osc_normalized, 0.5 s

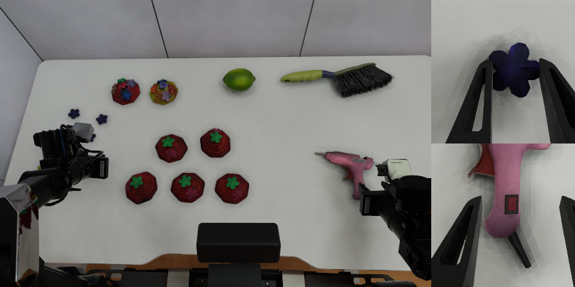R 235 -313 70, 71 3 -70, 5 -100 0, 49. L 314 347 35, 54 -8 -84, -13 -99 1, 30. Camera -13 -1 846, 42 6 -91, 2 -100 -5

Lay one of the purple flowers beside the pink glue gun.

[-0.085, -0.127, 0.130, 0.000, -0.017, -0.008, -0.03, -0.019, -0.449, 0.061, -0.004, 0.004, -0.178, 0.81]
